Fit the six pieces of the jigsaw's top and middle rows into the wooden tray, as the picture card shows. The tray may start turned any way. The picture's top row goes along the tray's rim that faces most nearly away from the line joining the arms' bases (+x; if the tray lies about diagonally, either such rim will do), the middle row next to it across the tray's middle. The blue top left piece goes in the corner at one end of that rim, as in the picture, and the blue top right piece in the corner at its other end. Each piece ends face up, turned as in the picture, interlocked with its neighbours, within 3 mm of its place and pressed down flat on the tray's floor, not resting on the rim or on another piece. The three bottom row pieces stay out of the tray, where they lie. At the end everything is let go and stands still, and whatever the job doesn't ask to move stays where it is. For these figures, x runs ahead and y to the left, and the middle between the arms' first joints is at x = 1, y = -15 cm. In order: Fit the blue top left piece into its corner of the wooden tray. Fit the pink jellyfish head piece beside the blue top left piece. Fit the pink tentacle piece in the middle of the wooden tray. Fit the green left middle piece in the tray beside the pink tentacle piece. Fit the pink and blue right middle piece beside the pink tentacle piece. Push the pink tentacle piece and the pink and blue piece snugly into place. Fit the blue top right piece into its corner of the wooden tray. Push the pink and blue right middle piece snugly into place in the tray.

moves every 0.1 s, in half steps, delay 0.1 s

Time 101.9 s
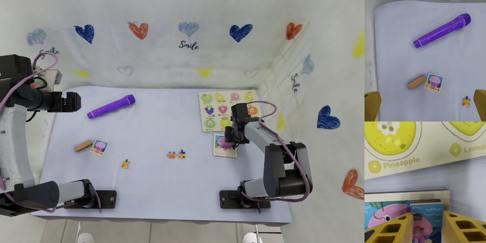C562 R561726346502598521600500491028 L401655347500589546600500501094

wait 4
R500502500
R500504500502500501500
hold
hold
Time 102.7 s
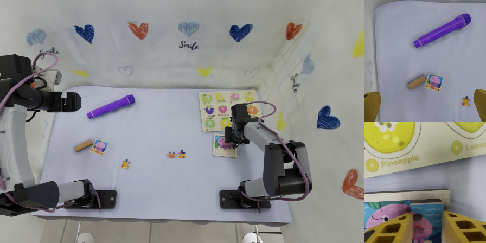C562 R561727346502598521600500491028 L401655347500589546600500501094

hold
R500498500
R501500498504500500500
R500498496
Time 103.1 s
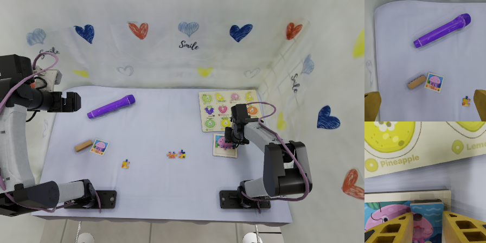C562 R561727346502598521600500491028 L401655347500589546600500501094

hold
hold
hold
hold
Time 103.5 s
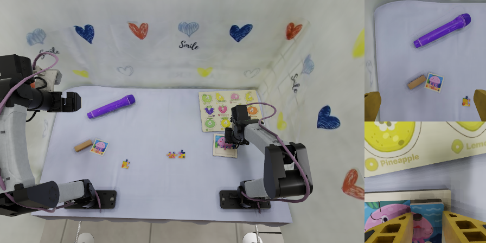C562 R561727346502597523600500491028 L401655347500589546600500501094

hold
hold
hold
hold
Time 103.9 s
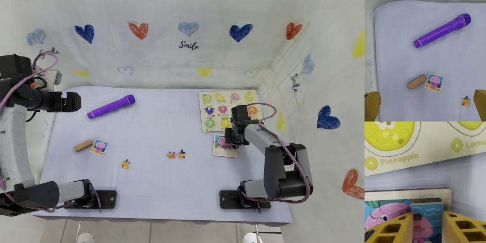C562 R561727345502597523600500491028 L401655347500589546600500501094

hold
R500500500500500500514
R500500500500500500505
hold
hold
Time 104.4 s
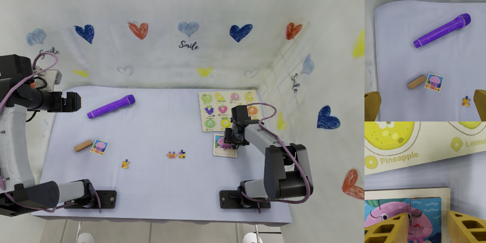C562 R561727345502597523600500491033 L401655347500589546600500501094

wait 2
R500492500
R500484500
R497484505486500501468
R493486512471500502468
